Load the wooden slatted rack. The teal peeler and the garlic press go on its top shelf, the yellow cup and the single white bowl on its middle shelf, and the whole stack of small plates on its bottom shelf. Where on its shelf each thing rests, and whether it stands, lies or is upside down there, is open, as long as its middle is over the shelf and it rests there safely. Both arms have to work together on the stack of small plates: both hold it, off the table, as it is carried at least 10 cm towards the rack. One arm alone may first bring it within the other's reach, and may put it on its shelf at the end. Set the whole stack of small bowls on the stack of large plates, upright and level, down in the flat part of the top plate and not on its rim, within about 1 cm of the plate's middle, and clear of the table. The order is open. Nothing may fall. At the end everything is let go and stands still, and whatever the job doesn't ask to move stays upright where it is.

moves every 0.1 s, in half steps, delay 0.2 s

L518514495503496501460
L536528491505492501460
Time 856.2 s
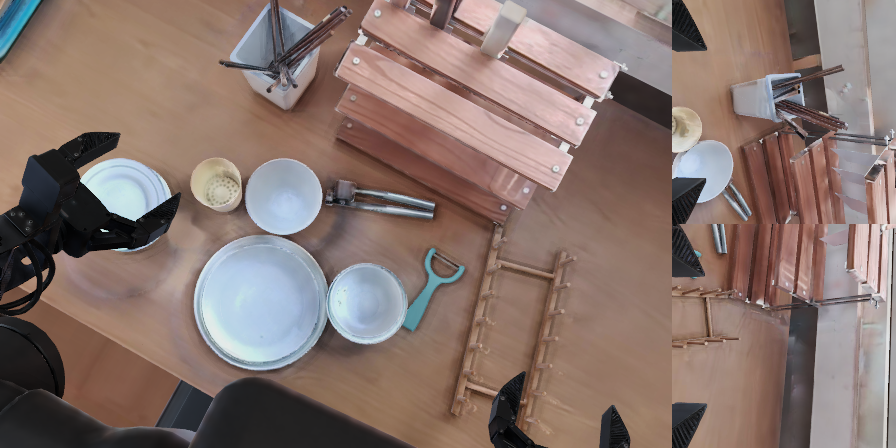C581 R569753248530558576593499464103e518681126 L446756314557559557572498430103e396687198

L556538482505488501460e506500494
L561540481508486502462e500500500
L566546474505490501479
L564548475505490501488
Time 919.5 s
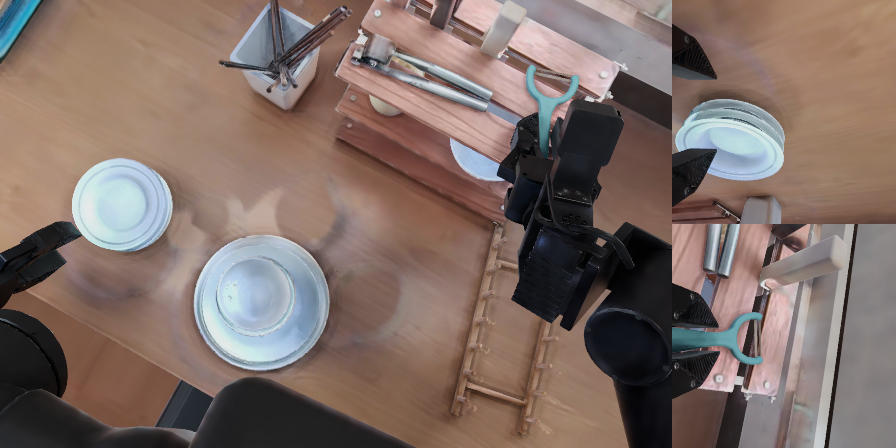C581 R559731319516571569597500477028e580698201 L405800295552571547552430548063e390693213

R495476475 L533536529
R493466463 L528530528e502516531
R491462464 L518520520e495506524
R492466466 L512514509
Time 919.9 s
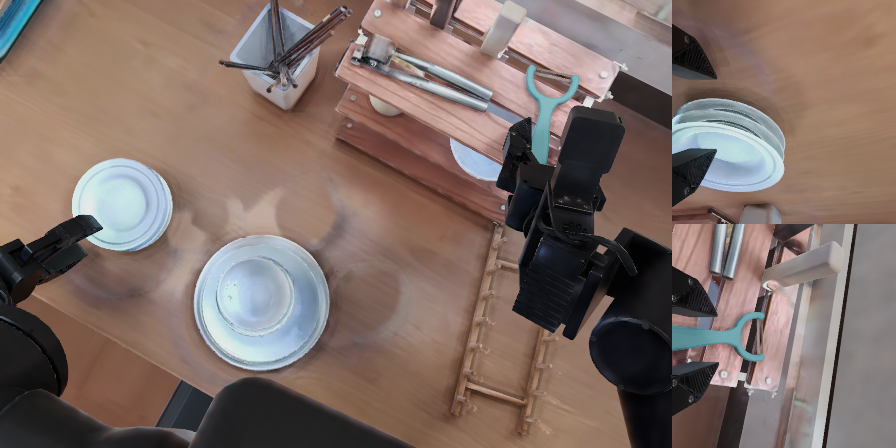C581 R559727316517571569597500477041e581698200 L411807299552571548552430549063e392697218

R495482480 L505506504500500500460
R499496494 L503500505500500500460
L499500503500500500460
L500500504502500499463
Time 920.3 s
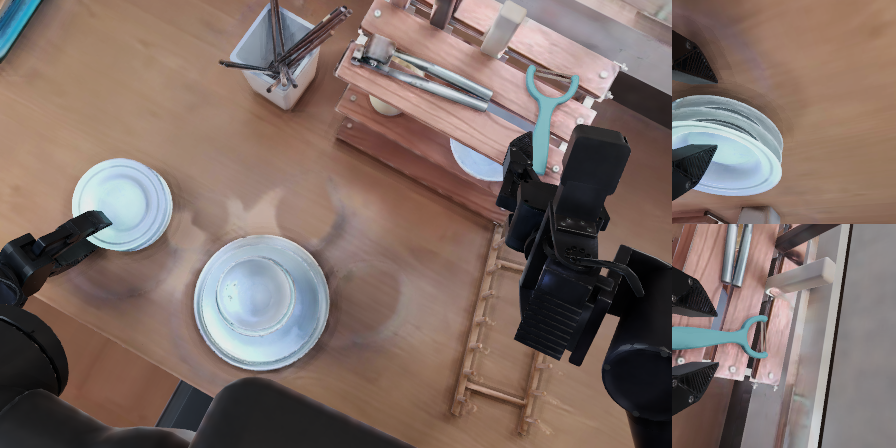C581 R558722311517571569597500477042e582697198 L413809301552571547552430548046e392698220

L501500502500500500465
L501500502500500500465
L501500502500500500465
L501488502
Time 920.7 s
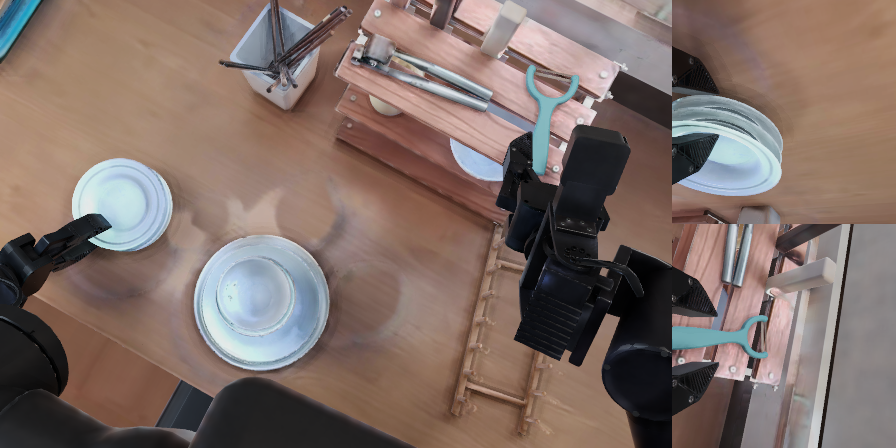C581 R558722311517571569597500477042e582697198 L413809301552571547552430549035e392698220

L501476502
L499458503
L501452506
L501454506
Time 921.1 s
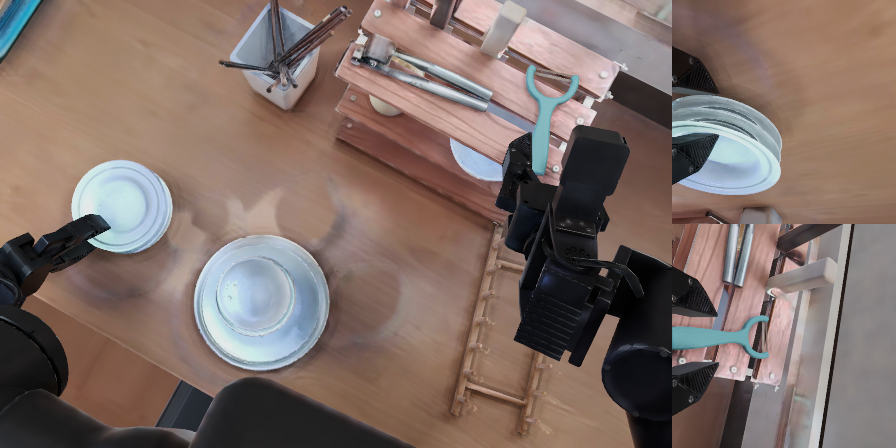C581 R558722310517571569597500477042e582697198 L413807300552572546553431549035e391697219

L500462504e483476482
L500476504e482480492
L501482502
L504480502
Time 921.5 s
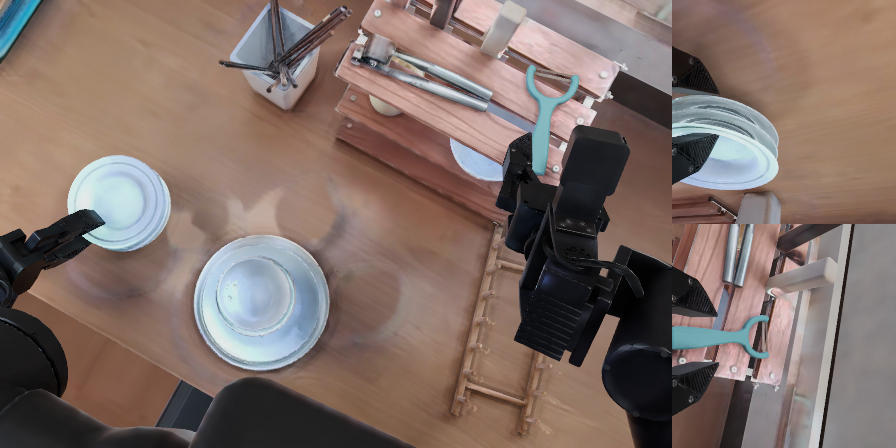C581 R558722310517571569597500477042e582697198 L413800301552572547552430549035e389694215

L506476506
L501478506
L503478505
L504478507e485484495
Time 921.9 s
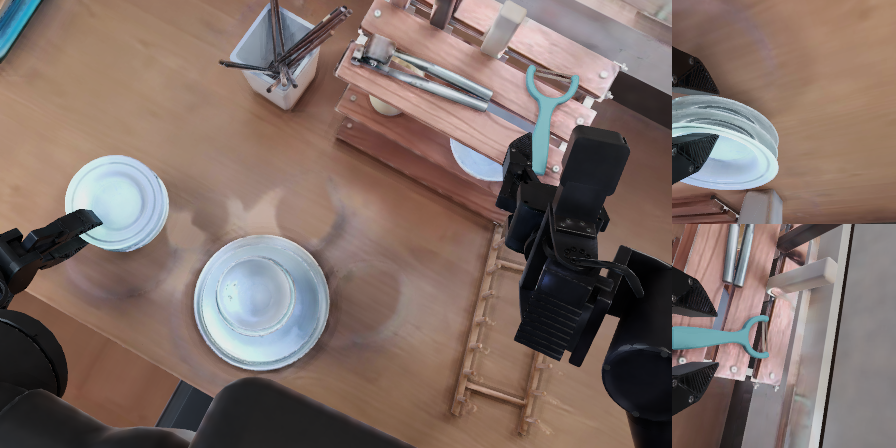C581 R558722310517571569597500477042e582697198 L412798300552572546553431549035e388692214

L504480507e485482497
L502488503
L504492502
L504492507
